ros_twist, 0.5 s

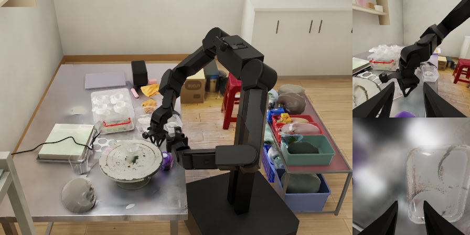R 392 -96 26, 15 5 -99, 46 -89 2, 37. L 366 77 211, -1 -100 3, -100 1 0, 42. Camera 835 1418 1278, -29 -77 -56, -94 35 0

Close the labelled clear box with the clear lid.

right_twist: {linear: {x: -0.002, y: 0.002, z: -0.013}, angular: {x: 0.01, y: 0.00, z: 0.01}}
right_gripper: {position: 0.032}
left_twist: {linear: {x: 0.000, y: 0.000, z: 0.000}, angular: {x: 0.00, y: 0.00, z: 0.00}}
left_gripper: {position: 0.043}
